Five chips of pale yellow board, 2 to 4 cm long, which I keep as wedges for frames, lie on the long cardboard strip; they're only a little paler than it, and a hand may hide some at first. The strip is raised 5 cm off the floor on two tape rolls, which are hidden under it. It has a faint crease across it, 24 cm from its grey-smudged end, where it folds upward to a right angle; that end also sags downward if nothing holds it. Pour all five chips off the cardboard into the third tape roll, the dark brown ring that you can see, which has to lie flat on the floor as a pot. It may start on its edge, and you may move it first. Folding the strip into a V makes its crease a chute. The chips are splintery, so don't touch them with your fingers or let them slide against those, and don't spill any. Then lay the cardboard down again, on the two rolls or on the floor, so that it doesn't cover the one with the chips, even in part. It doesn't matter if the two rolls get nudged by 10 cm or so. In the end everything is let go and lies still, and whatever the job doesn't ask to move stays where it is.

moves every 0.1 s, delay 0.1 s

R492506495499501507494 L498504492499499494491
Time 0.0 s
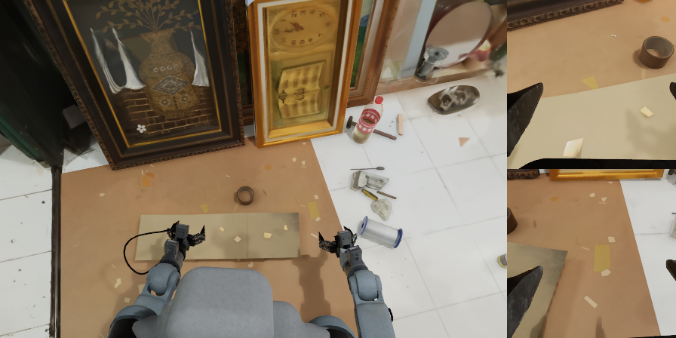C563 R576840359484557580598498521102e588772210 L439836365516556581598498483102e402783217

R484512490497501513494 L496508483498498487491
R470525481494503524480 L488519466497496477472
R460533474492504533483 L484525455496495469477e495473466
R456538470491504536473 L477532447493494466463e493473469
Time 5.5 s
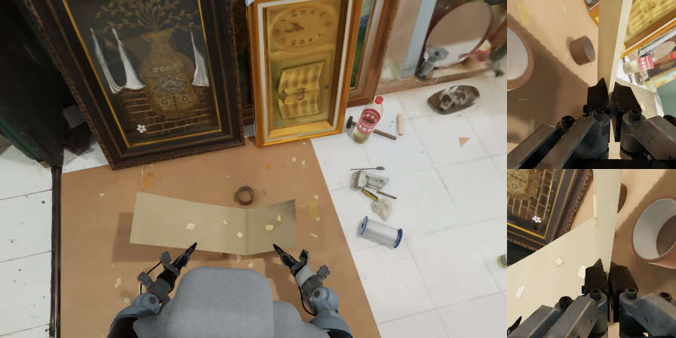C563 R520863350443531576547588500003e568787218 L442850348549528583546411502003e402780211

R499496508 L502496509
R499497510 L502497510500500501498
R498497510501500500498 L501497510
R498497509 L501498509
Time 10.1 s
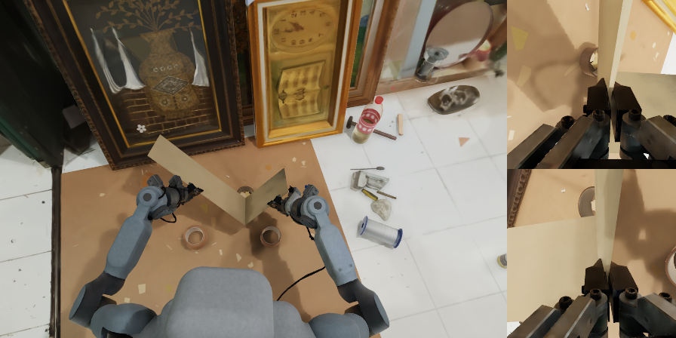C563 R514842384452580537567560457003e582786271 L448827394542580544566440546003e383781278

R502497505 L502500503e492491509
R501498503 L502501501e490491505
hold
hold
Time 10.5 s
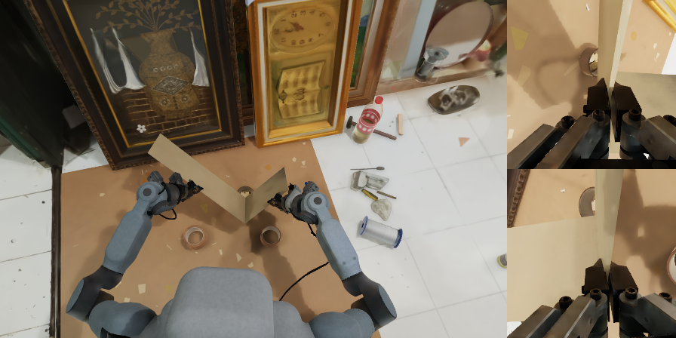C563 R514842385452581535567559456003e586782276 L448827396541580543566441547003e382779281

R501499502
R501499502
R500498502
R500499501
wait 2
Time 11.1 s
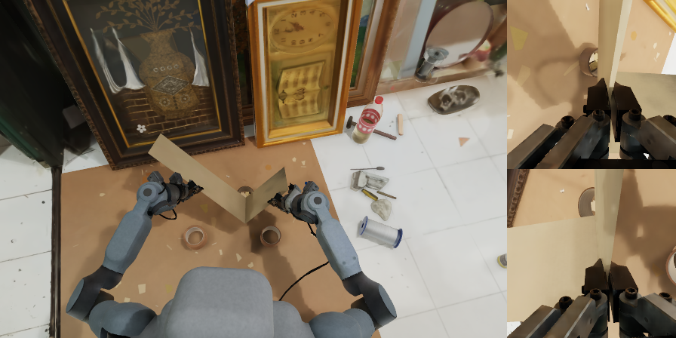C563 R514842386452581535568559456003e586782275 L449827396541580543566441547003e381779280

R501500496502501501498 L498501493502500498498
R503501491504502502498 L497502487503499497498
R505498478507504506498e527490465 L493500471506496495498
R509493469510505508498e536483451 L492496460510495492498e471485437
R509505457512505510498 L490509446512495490498e472480419
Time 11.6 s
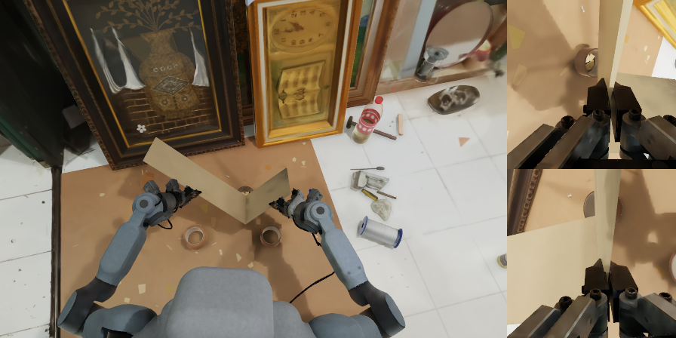C563 R516840382450575544562566458003e591780266 L447826390545574551560433544003e377778268

R508518451513505512498 L488523441514495489498
R509532448512505513498 L489539438513494488498
R508537451513504514498 L489544441512495487498
R507542454512504514498 L491550446512496487498
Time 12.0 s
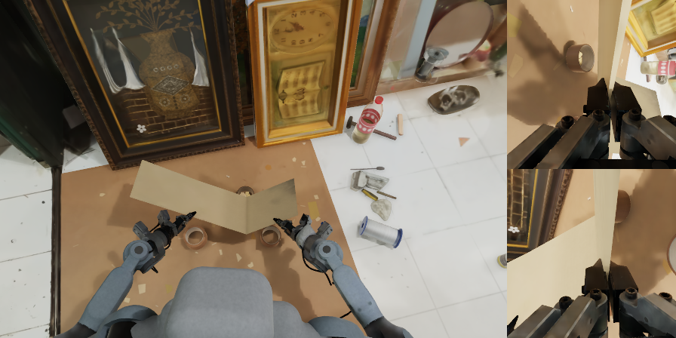C563 R520845367443553562546584470003e598776242 L442834370550552569545416531003e372771238

R507544456511504514498 L492553449512496487498
R506549459512503514498 L494559454512497486498
R505554461512502514498 L495564458511498486498
R504553469509501511498 L497561468509499489498
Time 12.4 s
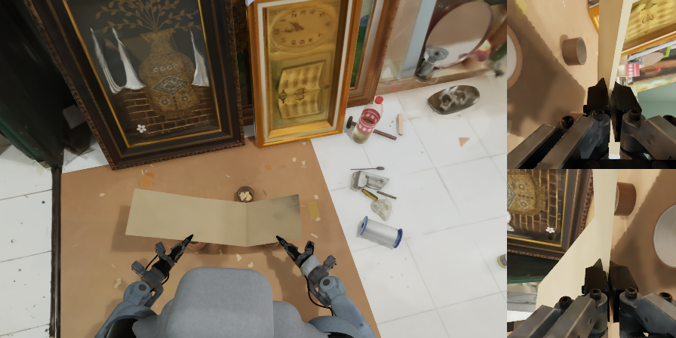C563 R523859353438525574526596489003e591779232 L438852353555524580525404512003e381775226

R503547477507500508498 L499554477507499491498e538535524
R501536488502500505498 L500543489502500494498e530527525
R501532493497499503498 L499540495497500496498
R500524496496499503498 L499533499497500497498
